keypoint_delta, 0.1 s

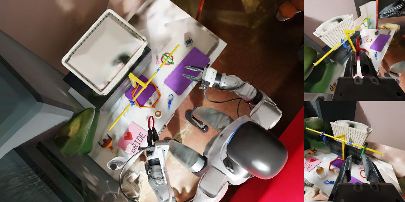R 133 926 240, -95 13 29, 27 -15 95, 23. L 2 923 18, -11 28 95, 95 32 1, 6. Camera 1170, 0 99 14, 100 0 0

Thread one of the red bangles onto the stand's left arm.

R486510492504494527519497532 L489502486465484501476489495
